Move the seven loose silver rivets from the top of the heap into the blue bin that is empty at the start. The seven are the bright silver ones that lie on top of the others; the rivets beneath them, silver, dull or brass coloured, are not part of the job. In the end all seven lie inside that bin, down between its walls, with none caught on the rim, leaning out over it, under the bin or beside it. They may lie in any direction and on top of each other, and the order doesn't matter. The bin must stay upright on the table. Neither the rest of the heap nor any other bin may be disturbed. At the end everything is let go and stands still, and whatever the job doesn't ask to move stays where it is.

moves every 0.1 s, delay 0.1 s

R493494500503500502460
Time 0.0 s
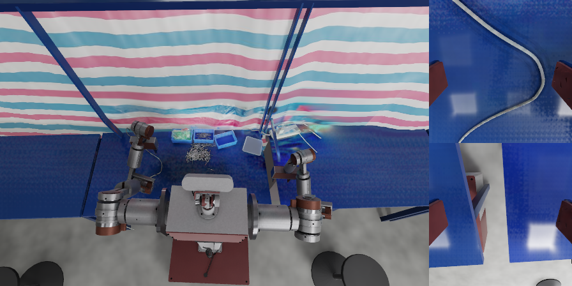C561 R602836367502600497600498495085e629817320 L391834413499600498600500495084e381811355

R484488501506500504460
R481486501507500505460
R481485501507500505461e503497506
R481485501506499504474e507495507
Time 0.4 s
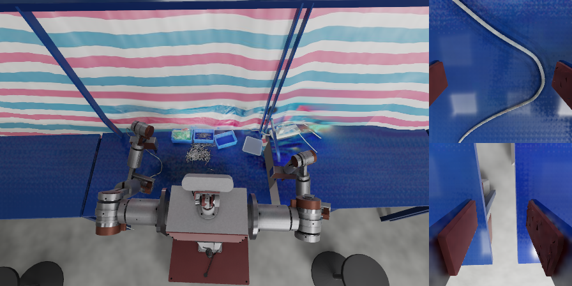C561 R597831368496600505600504494029e627817320 L391834413499600498600500495084e381811355

R483485502506499504490
R489491501504500503500
R495498500e502499500
R497500500e503499500
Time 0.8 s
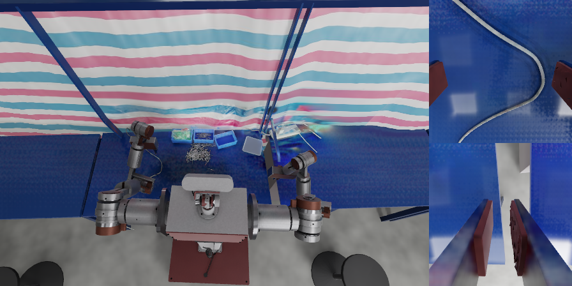C561 R592827368492599511600508495012e628816322 L391834413499600498600500495084e381811355

R498499501
R498499501
R498500500
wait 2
R494501504e496501502
R479505514500501503500e486503509
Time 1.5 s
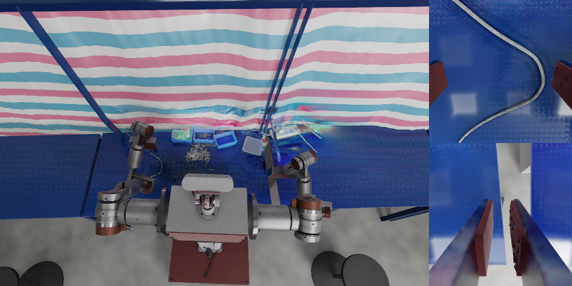C561 R592827368492599511599509495012e627816323 L391834413499600498600500495084e381811355

R457509526499502506500e472504517
R437513536498503507500e459504525
R419516542498502506500e447502531
R405517543499501504500e439497534
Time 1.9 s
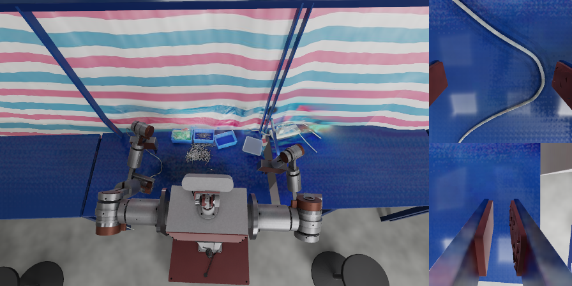C561 R572831381485598510598516491012e615817331 L391834413499600498600500495084e381811355

R396517541501501501500e433492534
R392516537504500498500e430486533
R394513531507498495500e430480530
R401510526510498492500e432476525
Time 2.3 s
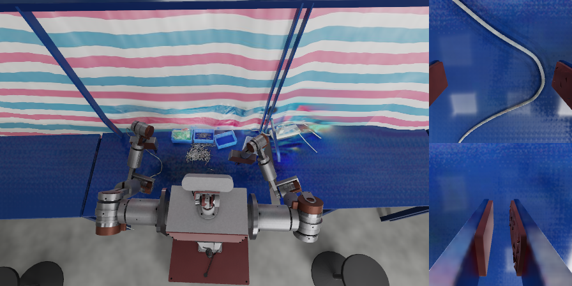C561 R530839399485598513598516489012e589813345 L391834413499600498600500495084e381811355

R412507523513497491500e437474519
R426502519515496491500e446475514
R442499516514497492500e456477509
R458497513512498494500e468482505
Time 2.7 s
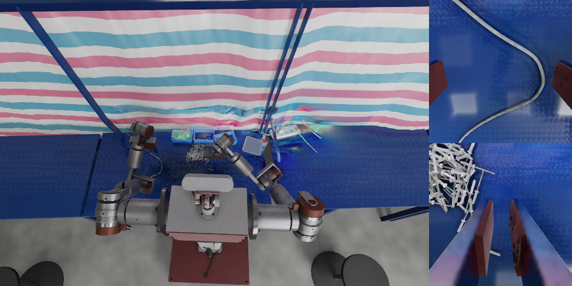C561 R497842410498595530600504494012e565804353 L391834413499600498600500495084e381811355

R476497507508498497500e482490502
R491498502503499499500e494497500
R498500500
hold
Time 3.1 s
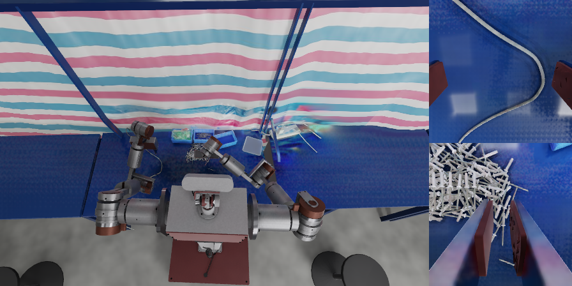C561 R488841413501592538600500496012e558800355 L391834413499600498600500495084e381811355

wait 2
R497503503500499502500e502501500
R490510512499499508500e506505498
R484516521499499513500e510508496
R484518525500500515500e512510495
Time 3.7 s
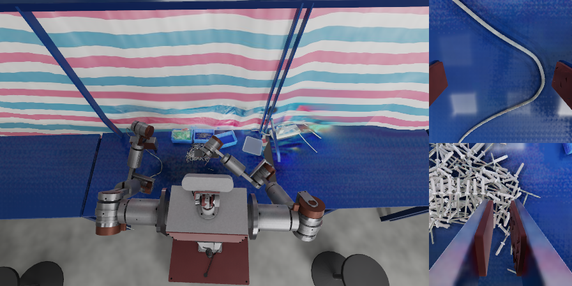C561 R485844416494592539600507498012e559801354 L391834413499600498600500495084e381811355

R487516524500501515500e512510495
R493511517500501510500e508507496
R498505507500500504500e503503498
hold
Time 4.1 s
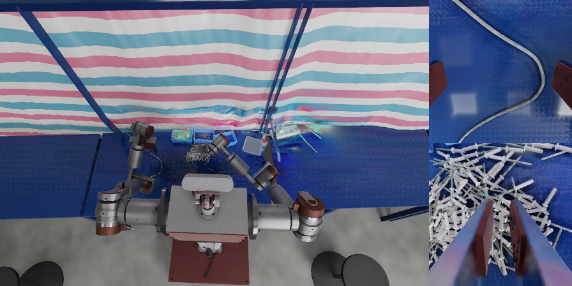C561 R481849425479589540597524497012e563804353 L391834413499600498600500495084e381811355

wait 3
R500501500
R500502500
R499502499
R499503499
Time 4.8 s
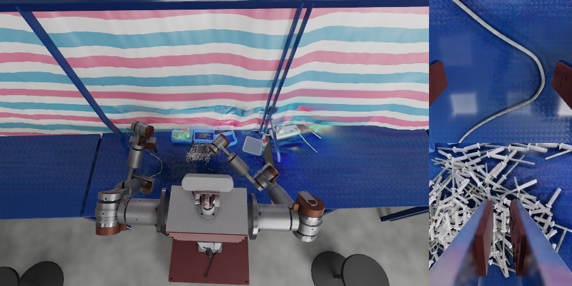C561 R480850425478589540597525498012e563804352 L391834413499600498600500495084e381811355

R499503500e503497506
R500502500e504496507
R500502501
R499502500
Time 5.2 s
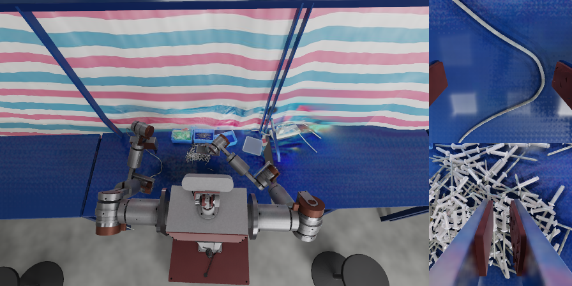C561 R480851425478589539597525497012e564804353 L391834413499600498600500495084e381811355

R499502500
R500502500
R500503500
R500503500e503497505
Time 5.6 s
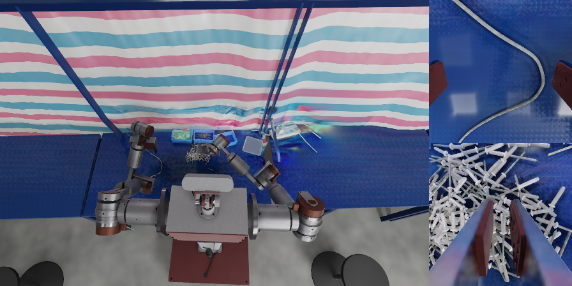C561 R480851425478589539597525497012e564804353 L391834413499600498600500495084e381811355

R500502500e503497506
R500502501
R500502500
R500502500
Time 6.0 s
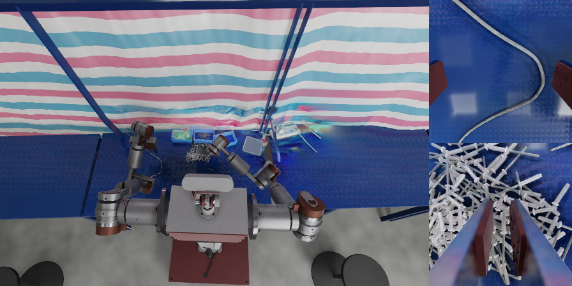C561 R480853425478589539597525497012e565803354 L391834413499600498600500495084e381811355

hold
hold
R500501500
R500502500
Re502497504
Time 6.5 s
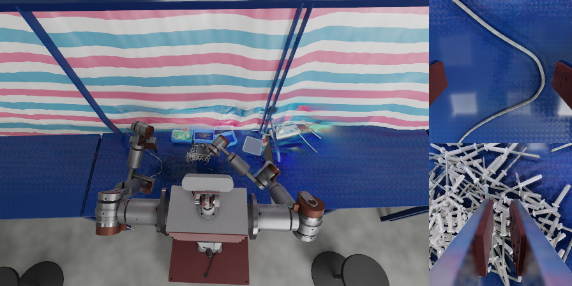C561 R480853425478589539597525497012e565803354 L391834413499600498600500495084e381811355

R500501500e502497505
R500500500
hold
hold
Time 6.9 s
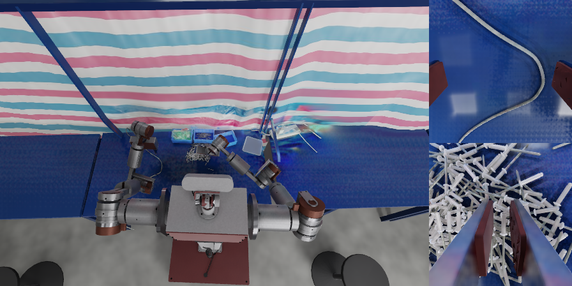C561 R479853425478589539597525497012e566803355 L391834413499600498600500495084e381811355

hold
R500501500
R500502500
R500502500500500500488
R500500500500500500488
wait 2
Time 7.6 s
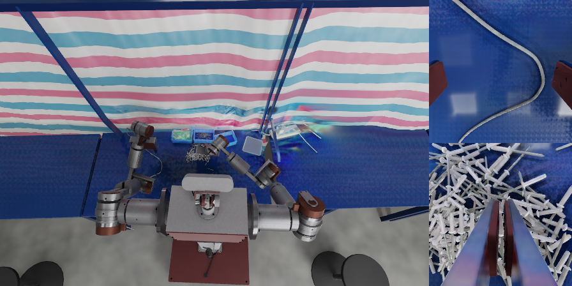C561 R479853425477589540596526497003e566803355 L391834413499600498600500495084e381811355

hold
R500495500
R500488500
R506482504
R512477509
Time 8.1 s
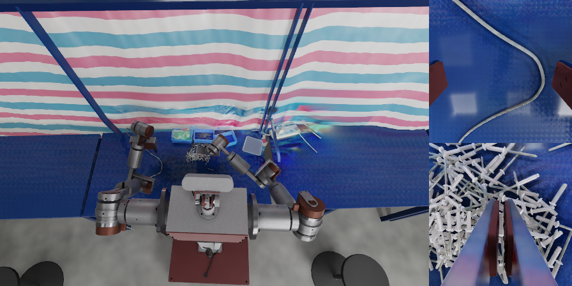C561 R480852425478590539597525497003e566802356 L391834413499600498600500495084e381811355

R520474515
R525472518
R517483512
R505495504
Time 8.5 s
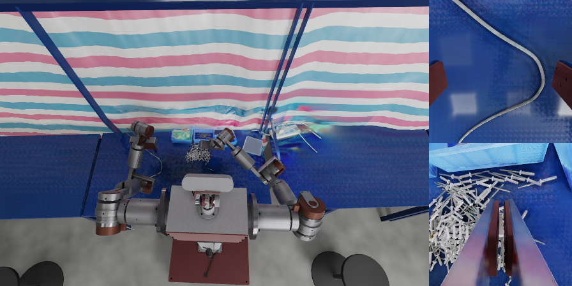C561 R488841430478589539597525497003e571799361 L391834413499600498600500495084e381811355

hold
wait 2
R510500509500500498498e502497503
R534500530500500492498e507490511
R560498550500501486498e511481520
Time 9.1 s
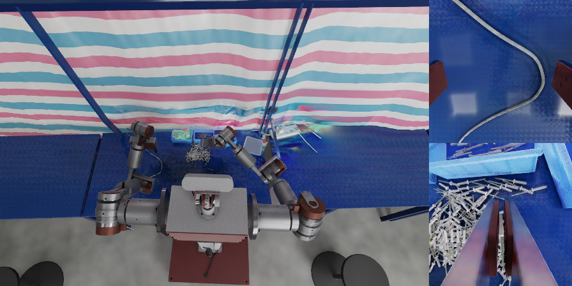C561 R492841433480590539598522498003e573797363 L391834413499600498600500495084e381811355

R575493557499501484498e514476523
R571491548498501486498e513477521
R548492530498501491498e509484514
R520496512499501497498e503493506
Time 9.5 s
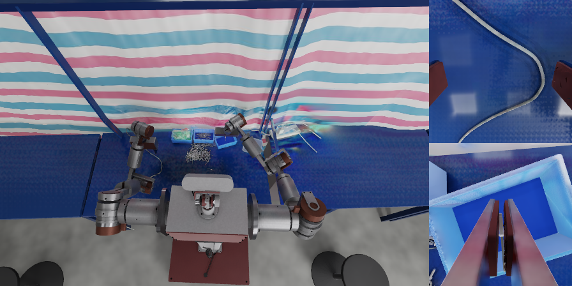C561 R520838453500593537600501497003e577790370 L391834413499600498600500495084e381811355

R504499503
hold
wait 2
R500505499
R500511498
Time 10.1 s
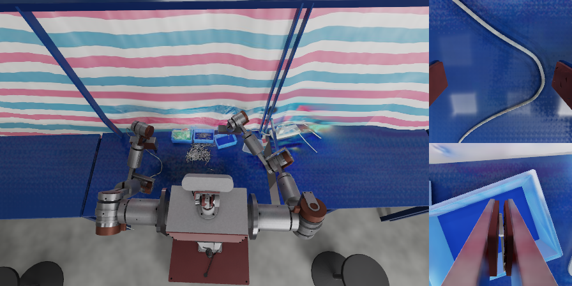C561 R524838454501593536600500497003e578789371 L391834413499600498600500495084e381811355

R500514499
R500515499
R500515499e492510490
R500514499e491510490
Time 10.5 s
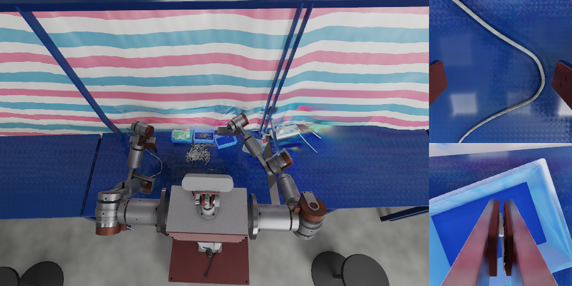C561 R524843454501593536600500496003e578791369 L391834413499600498600500495084e381811355

R499515499
R500514500
R500514500
R500514500
